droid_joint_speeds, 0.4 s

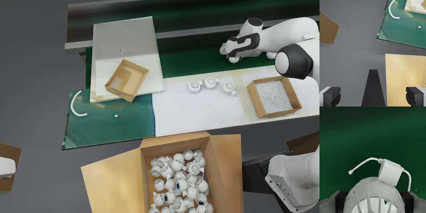R joints -10 70 -5 -80 9 149 51, 658 -650 7, 0 0 -100, -44 -90 0, 60. L joints 0 -39 -1 -159 0 119 45, 325 470 438, 0 1 -100, -2 -100 -1, 78. Camera 152 35 1006, 34 -13 -93, -36 -93 0

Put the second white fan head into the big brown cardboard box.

[0.05, -0.42, -0.02, -0.41, 0.00, 0.00, 0.01, 0.32, 0.00, 0.00, 0.00, 0.00, 0.00, 0.00, 0.00, 0.00]
